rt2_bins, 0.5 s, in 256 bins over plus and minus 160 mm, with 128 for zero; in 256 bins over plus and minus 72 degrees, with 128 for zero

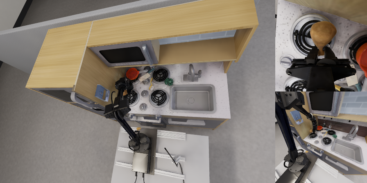R 323 121 65, -3 10 -99, 97 24 -1, 16. Camera -6 -250 922, 33 33 -88, 10 -94 -31

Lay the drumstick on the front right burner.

0 104 37 127 129 128 92 255
